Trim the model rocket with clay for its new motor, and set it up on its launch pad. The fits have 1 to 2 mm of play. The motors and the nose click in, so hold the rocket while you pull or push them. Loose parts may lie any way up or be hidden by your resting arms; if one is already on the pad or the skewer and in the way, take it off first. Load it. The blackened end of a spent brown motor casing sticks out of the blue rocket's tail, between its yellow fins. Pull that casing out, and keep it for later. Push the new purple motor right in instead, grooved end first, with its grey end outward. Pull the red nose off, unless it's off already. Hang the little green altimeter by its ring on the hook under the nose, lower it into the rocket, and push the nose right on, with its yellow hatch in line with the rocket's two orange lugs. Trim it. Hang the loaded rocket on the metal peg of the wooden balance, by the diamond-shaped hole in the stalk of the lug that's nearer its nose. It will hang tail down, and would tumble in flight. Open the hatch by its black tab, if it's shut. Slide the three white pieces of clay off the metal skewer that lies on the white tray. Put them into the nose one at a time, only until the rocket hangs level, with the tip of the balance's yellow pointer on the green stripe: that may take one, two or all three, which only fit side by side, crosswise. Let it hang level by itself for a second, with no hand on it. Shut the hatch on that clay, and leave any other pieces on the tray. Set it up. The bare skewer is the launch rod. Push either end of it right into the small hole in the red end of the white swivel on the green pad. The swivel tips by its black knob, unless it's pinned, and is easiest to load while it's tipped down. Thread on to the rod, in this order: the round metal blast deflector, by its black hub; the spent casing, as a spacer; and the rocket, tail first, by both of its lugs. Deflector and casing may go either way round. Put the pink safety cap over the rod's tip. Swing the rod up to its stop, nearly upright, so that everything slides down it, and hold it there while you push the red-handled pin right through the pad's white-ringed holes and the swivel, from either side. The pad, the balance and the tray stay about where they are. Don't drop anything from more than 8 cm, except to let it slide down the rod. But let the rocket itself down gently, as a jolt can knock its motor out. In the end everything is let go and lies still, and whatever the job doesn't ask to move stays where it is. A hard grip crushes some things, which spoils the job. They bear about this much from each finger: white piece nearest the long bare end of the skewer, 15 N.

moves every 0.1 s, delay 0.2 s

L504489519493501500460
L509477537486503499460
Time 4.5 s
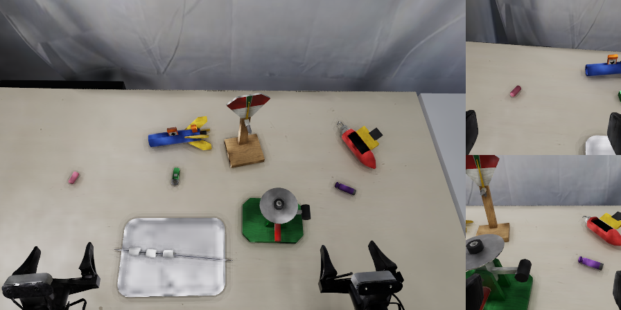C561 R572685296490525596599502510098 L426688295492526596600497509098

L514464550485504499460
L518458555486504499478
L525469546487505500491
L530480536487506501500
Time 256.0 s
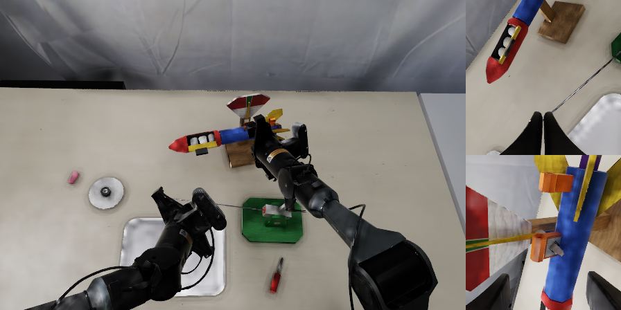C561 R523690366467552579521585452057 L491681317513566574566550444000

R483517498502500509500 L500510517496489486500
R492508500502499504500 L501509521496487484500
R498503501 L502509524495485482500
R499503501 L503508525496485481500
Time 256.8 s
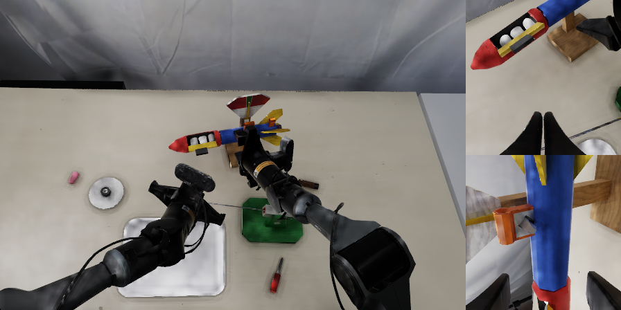C561 R517696365462546580508588453057 L492688331515568571593515467000

L502504517497490487500
L501504515497491488500
L501504515498492489500
L501505515497491488500
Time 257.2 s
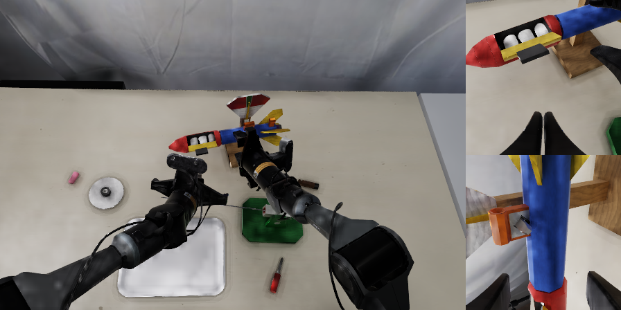C561 R516696364462546580509588454057 L493691337517568571598498479000

L500503511498494492500
L500502509499495493500
L500501508499495494500
L501502509499495493500
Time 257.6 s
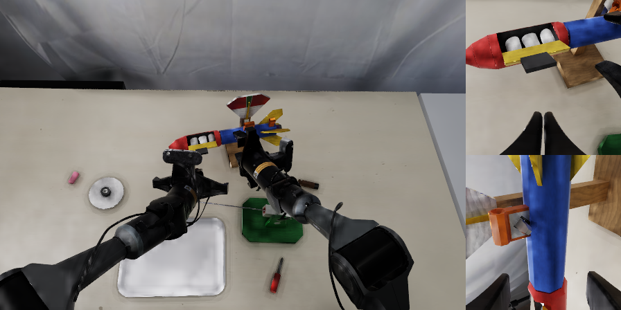C561 R517696365462546580509588454057 L493692341518568571598487488000

L500502510499495494500
L500502510499495494500
L500502509499495494500
L500501506499497496500
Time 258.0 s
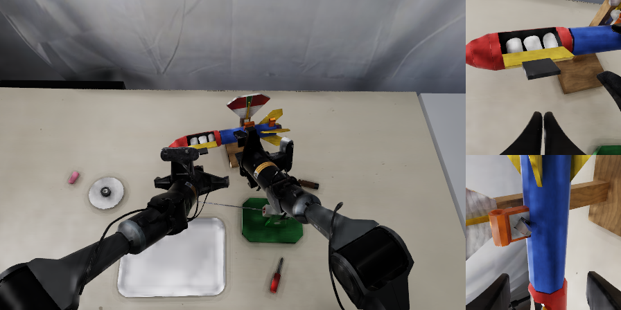C561 R517696365462546580509588454057 L493694344519568571598479495000

L499499503
L499499502
L499499501
hold
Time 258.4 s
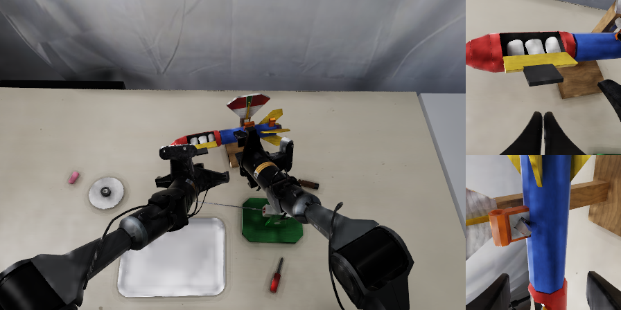C561 R517696365462546580509588454057 L494694345519568571597476497000

hold
hold
hold
hold
hold
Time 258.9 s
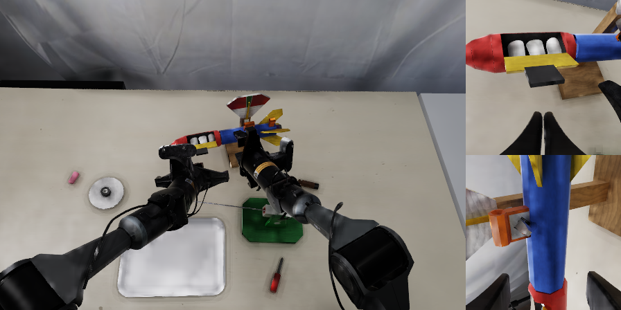C561 R517696365462546580509588454057 L493694345519568571597475498000

R496505508
R494508515
R494506516
R493502516
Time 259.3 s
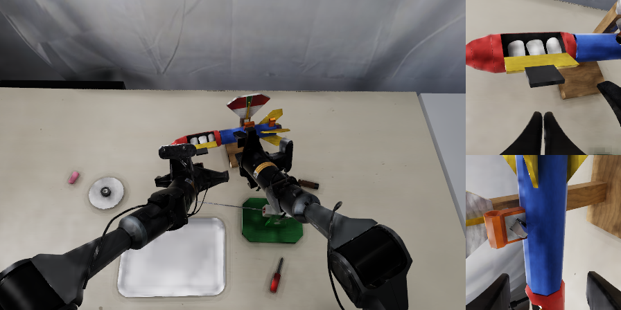C561 R516699366462547580510587453057 L493694345519568571597476498000

R493500515501500500500
R493500514
R495500512
R496501510
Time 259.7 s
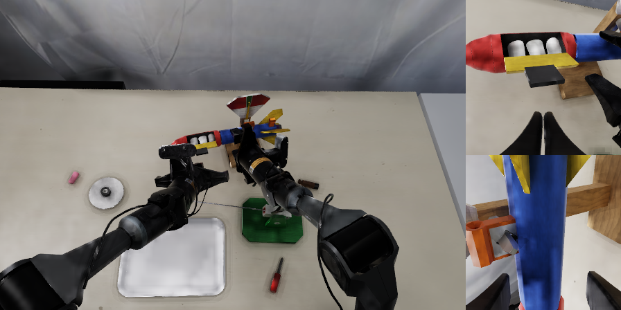C561 R514701370462547580510588453057 L493694345519568571597476498000

R496501509
R496502509
R496501509
R497501508
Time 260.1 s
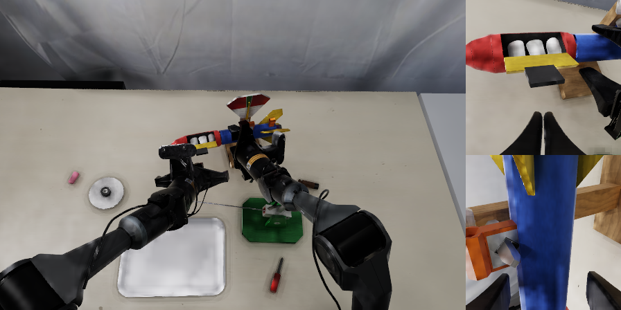C561 R513702373462547580510588453057 L493694345519568571597476498000

R498499505
R498498503
R499498502
R499498502
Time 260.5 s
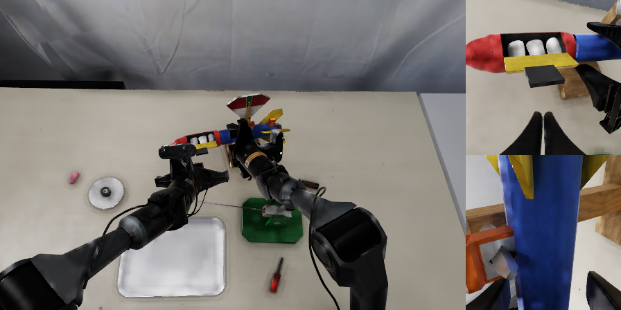C561 R513703374462547580510588453057 L493694345519568571597476498000

R498498502500500500460
R499498502500500500460
R499499501500500500460
R500499500500501500462
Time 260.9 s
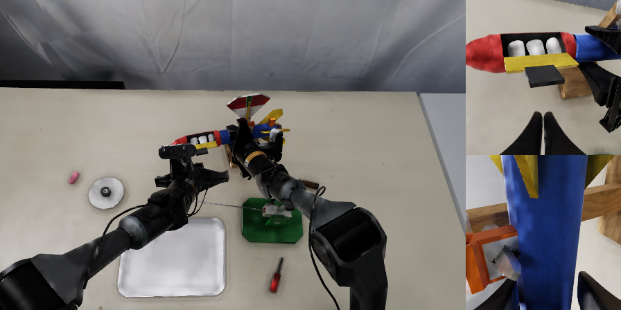C561 R512703375462547580510588453038 L493694345519568571597476498000

R500499500500500500462
R499499500500500500462
hold
hold
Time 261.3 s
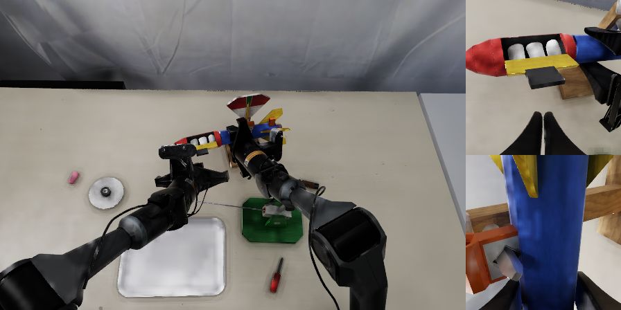C561 R512703375463547580510588453038 L493694345519568571597476498000

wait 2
L502507510
L505515520501500500500
L506518524
L505518522
L501503517
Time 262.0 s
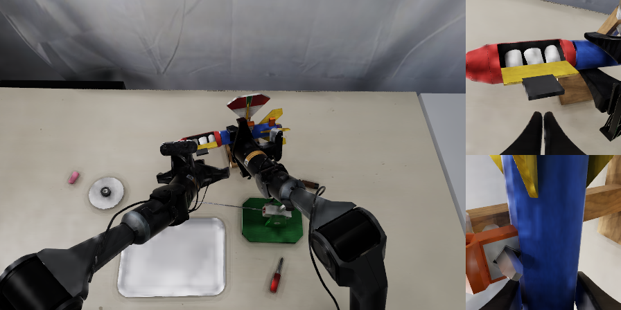C561 R512703375463547580510588453038 L495697350519567572597475497000

L498491513
L497484512
L495484512
L493485514498499502500
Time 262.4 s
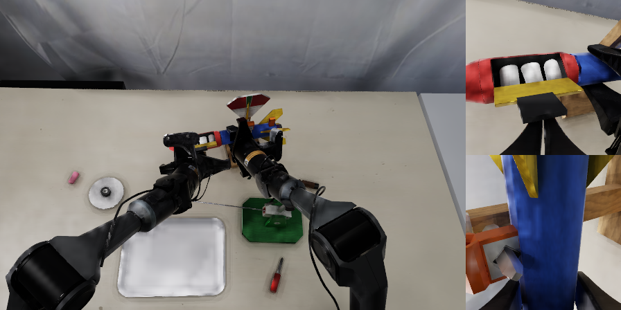C561 R512703375463547580510588453038 L495695356520567572597475497000

L491488516497499503500
L491493519497499503500
L492500520496499503500
L493509520496500503500
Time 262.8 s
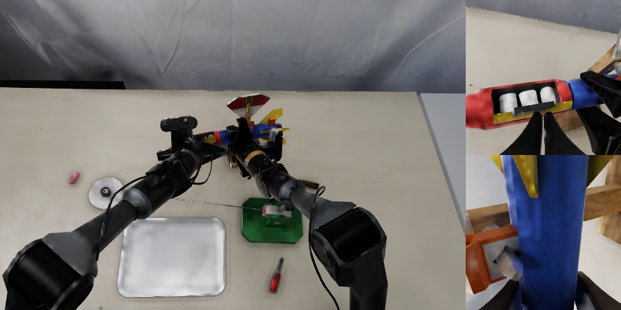C561 R512703375463547580510588453038 L494688362520567572597474497000

L494513520496500503500
L494518520496500503500
L495520519495500503500
L495523516495500502500
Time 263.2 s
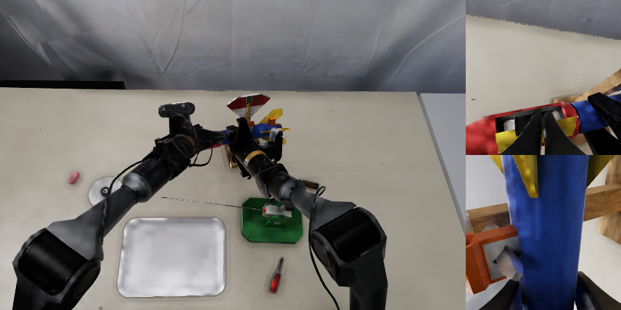C561 R512703375463547580510588453038 L492689369520569570597475497000

L496525514496499502500
L497524508497499502500
L500521504
L501517502
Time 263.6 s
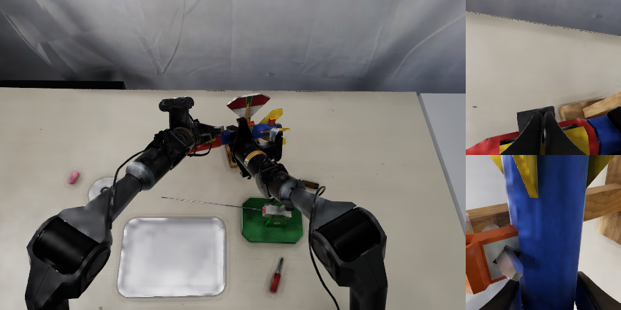C561 R512703375463547580510588453038 L491696374518572567597477499000

L501516501
L501513500
L500512498
L500510497
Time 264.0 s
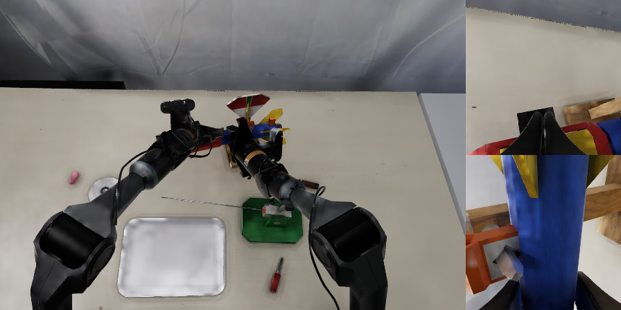C561 R512703375463547580510588453038 L491698375518571568597477499000

L500510497
L499502497
L498493497
L496485492
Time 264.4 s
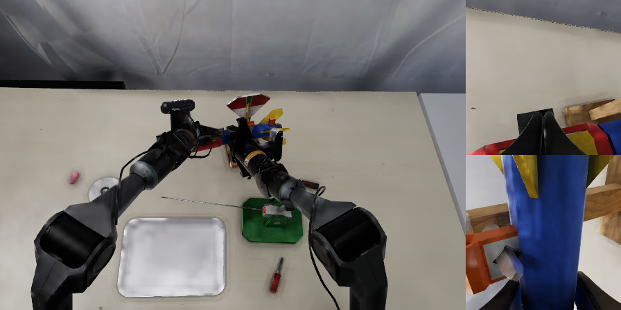C561 R512703375463547580510588453038 L491698375518571568597477499000

L494477487
L493470481
L492469477
L494481481
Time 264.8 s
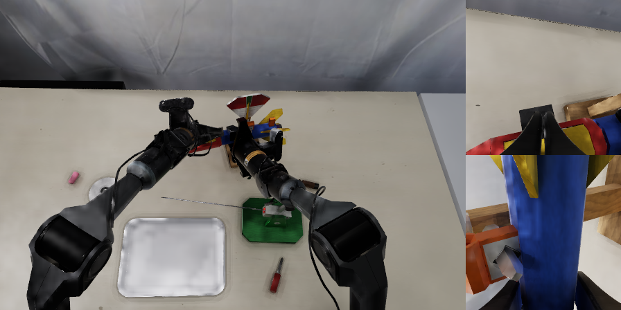C561 R512703375463547580510588453038 L490692373518571568597477499000

L496493488
L499501493
L500503494
L501502494
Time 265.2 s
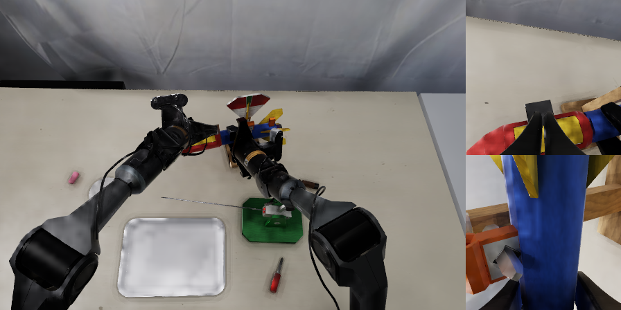C561 R512703375463547580510588453038 L488687369517571568597477499000

L501502495
L501501496
L500500498
hold
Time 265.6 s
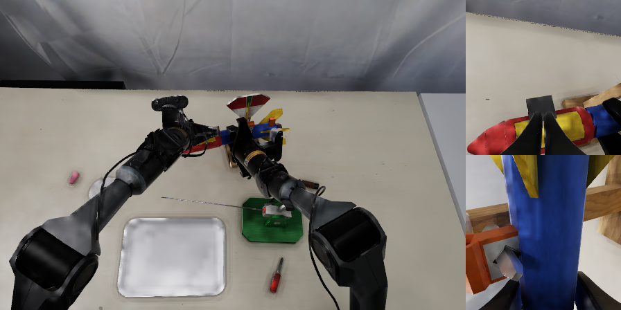C561 R512703375463547580510588453038 L488687368517572567597478499000

hold
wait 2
R500500500500500500514 L489502490499503494540
L478503481499506488540
L478501483500506488529
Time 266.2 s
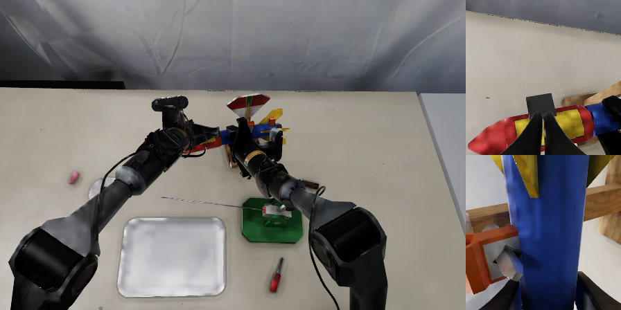C561 R512703375463547580510588453039 L488688366519573566597477498012

R503498495 L472502491505499488509
R505495489 L469505494510493488500
R506495488 L472505497510492490500
R508495483499500500509 L469508499509488494500
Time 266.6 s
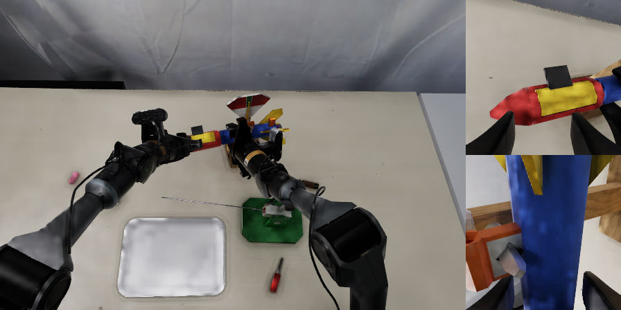C561 R512701374462547580510588453051 L479691359530569566593464496041

R510493478499500499509 L465510499508485498500
R512492476499500499505 L463513498508484499500
R510492478500499497475 L460514496507483502500
R508493481500497495474 L458513494506482504500
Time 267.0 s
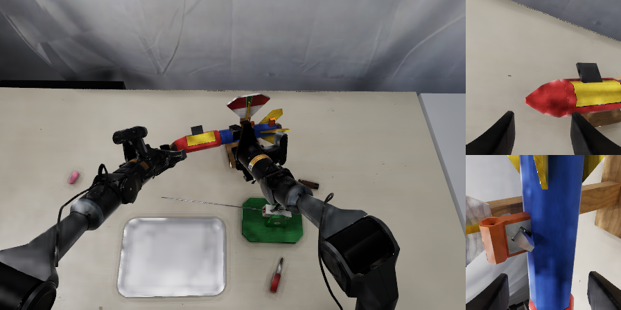C561 R515697368462547580510588453059 L470696356525563574591459504041

R508494483499496493486 L456512492505483506500
R506499487498497494500 L467508495504487505500
R506500489498495490500 L467508494503488506500
R506500491498493487500 L465510491502487507500
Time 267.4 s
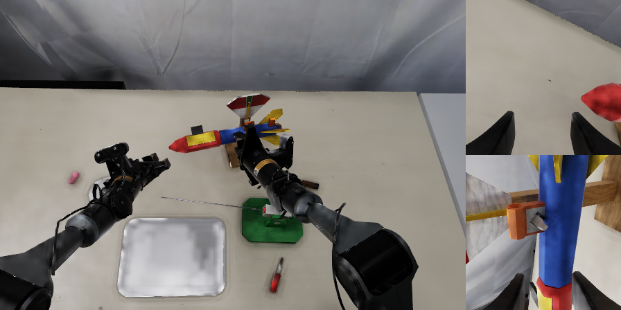C561 R516693364461547580514588455035 L457701352509561579591462518041

R507499491499492484500 L460514487501485508500
R510495493500491482500 L461518485500484510500
R512491495501491480500 L463521484500484512500
R512492497501493483500 L470519487500487511500
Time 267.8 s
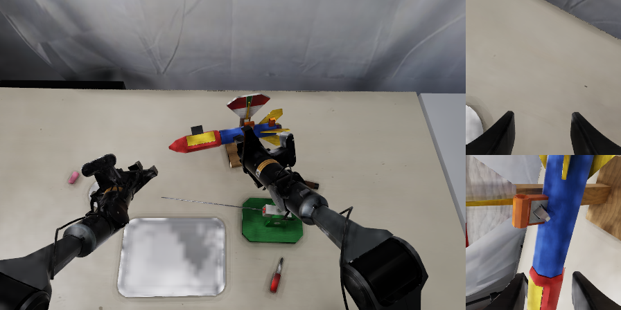C561 R517692361462553576530585456035 L447705347493561579590470531041

R516492498501493481500 L473525486497486514500
R519493498501492479500 L475530484496485516500
R524495498501492476500 L475531480495484519500
R527496499501491474500 L474530476494484521500
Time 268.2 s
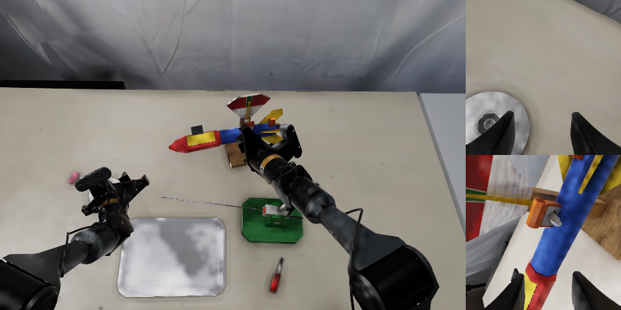C561 R521688360466558574550578462035 L439712342474560575588482545041

R529500500501491474500 L480518484496489516500
R530503501500490474500 L487508491498494510500
R530507502499490475500 L492502498500497505500
R530509502499489475500 L495501500500499503500
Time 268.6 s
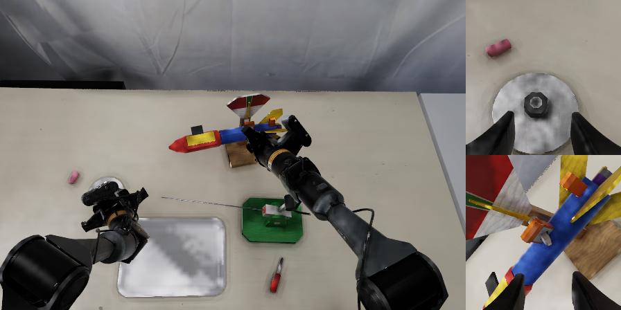C561 R528687360474565572572562470035 L433719336455559567583499556041

R530511502498488476500 L496502500
R530513501497488476500 L496502500
R529515501496487477500 L496501500
R528517500494487478500 L498500500
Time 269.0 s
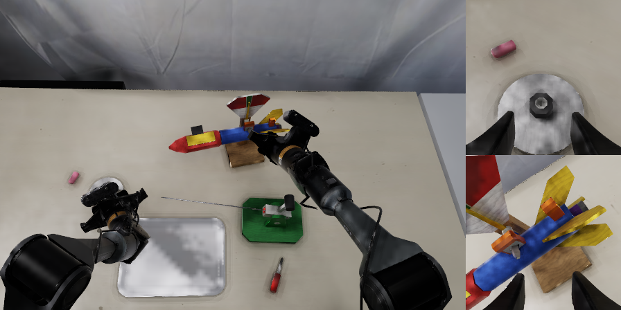C561 R537688361482570569590541482035 L433719336454558567582500557041

R528518499494486478500
R528517497493486479500
R528517497493485479500
R527516496492485480500
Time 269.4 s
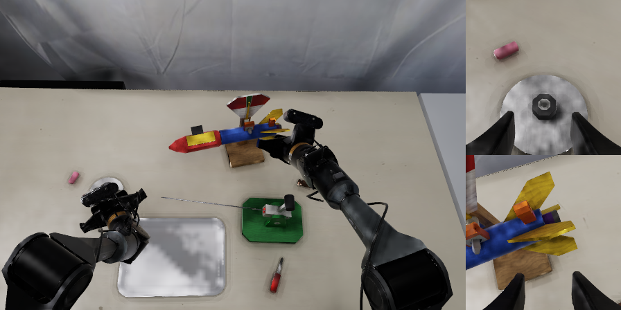C561 R545692361489576564598517496035 L432719336453558567582501557041

R527516495492484481500
R526516494491484482500
R526516494491483483500
R525516493490482483500
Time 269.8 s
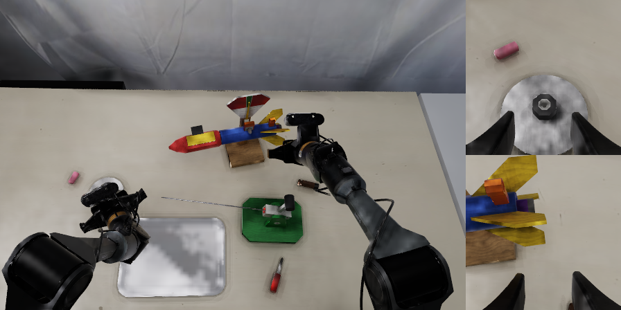C561 R553695360495582558599496515035 L432719336453558567582501557041

R524515492490482484500
R523515491490481485500
R523514490490481486500
R523514490490480487500
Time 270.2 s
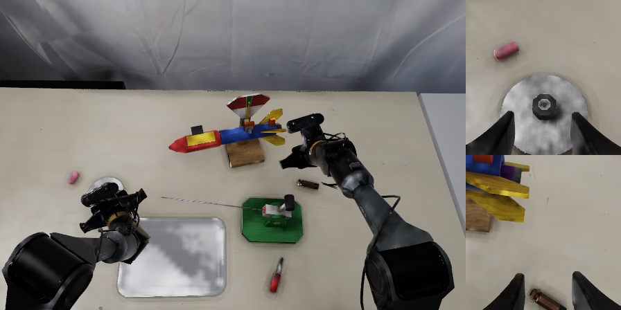C561 R560698359499587550591480537035 L432719336453558567582501557041

R521514489489480488500
R520514489489480489500
R517517488489479489500
R514519488489479490500
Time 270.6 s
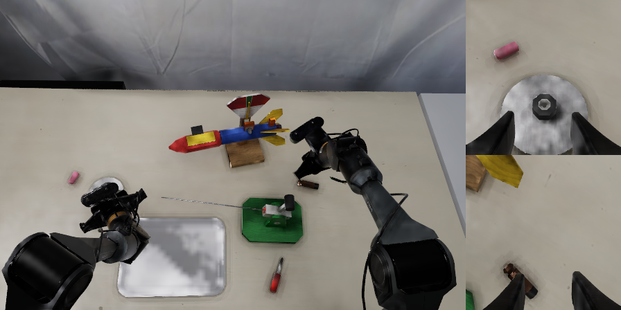C561 R567701356500591542576472559035 L432719336453558567582501557041

R510523487489479490500
R507526487489479491500
R503528487489481491500
R502529487490483492500
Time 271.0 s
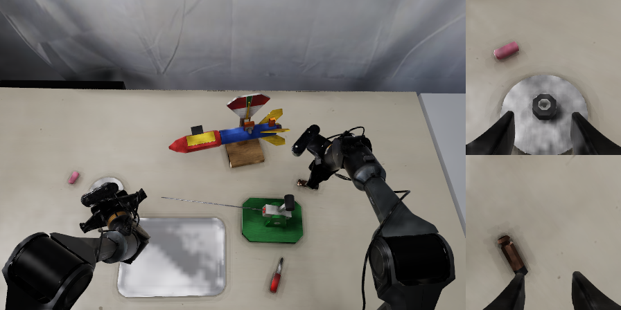C561 R570706354502594534555471578035 L432719336453558567582501557041

R501527487490486493500
R501521488492491495500
R501519488493493496500
R501518488493493496500
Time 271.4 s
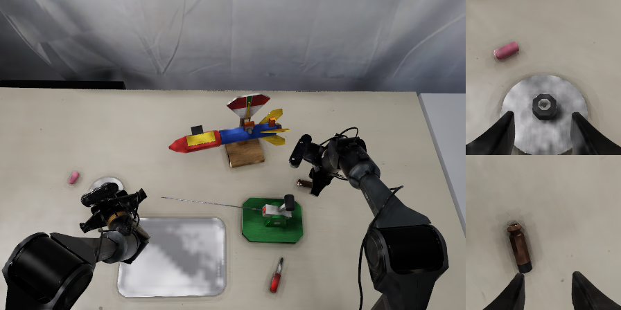C561 R570712352503596528540473588035 L432719336453558567582501557041

R501518488493493496500
R501518488493493496500
R502518488493493497500
R502518487493493497500
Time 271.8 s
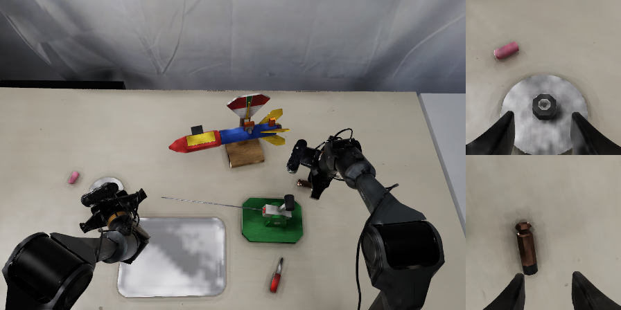C561 R569714351504596526532474591034 L432719336453558567582501557041

R502517488494495497500
R502514489495497498500
R502511491496499498500
R502509493496499498500
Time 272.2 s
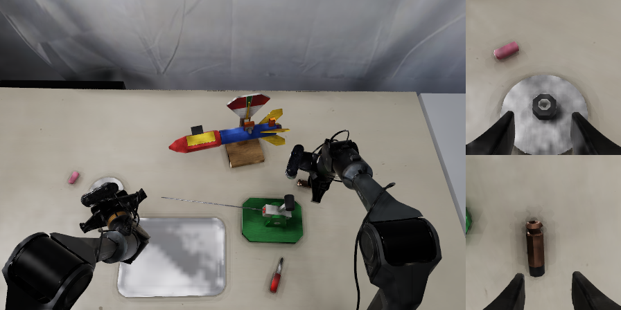C561 R569717349505597523526477594035 L432719336453558567582501557041

R502509493497500499500
R502508493497500499500
R503508493497500499500
R502507495
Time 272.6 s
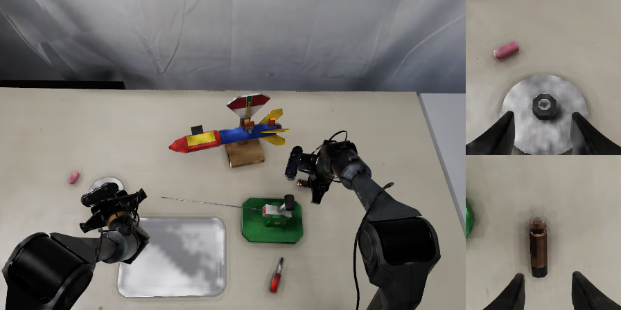C561 R569717349505597523525477594035 L432719336453558567582501557041

R501505496
R501502497
hold
hold
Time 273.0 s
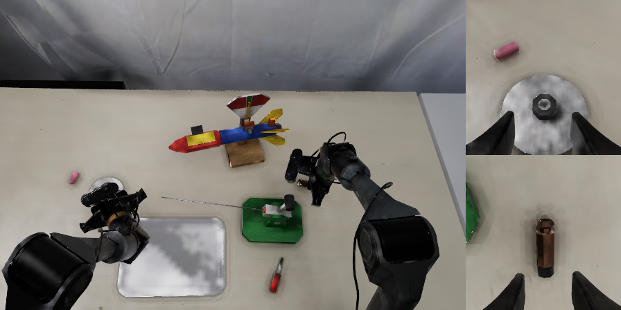C561 R570719348506598521525479595034 L432719336453558567582501557041

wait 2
R500508502 L496506507
R500515504 L493510512
R500519505 L493511515
R499518506 L495509514
